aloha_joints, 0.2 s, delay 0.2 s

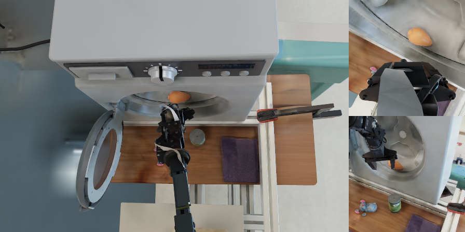R joints 12 6 29 2 35 -19, 324 76 162, 32 6 -95, 48 -87 11, 48. Camera 168 -4 927, 21 11 -97, 4 -99 -10
[0.214, 0.109, 0.510, 0.041, 0.604, -0.339, 1.00]

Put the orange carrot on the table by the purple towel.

[0.203, 0.180, 0.418, 0.071, 0.616, -0.677, 1.00]
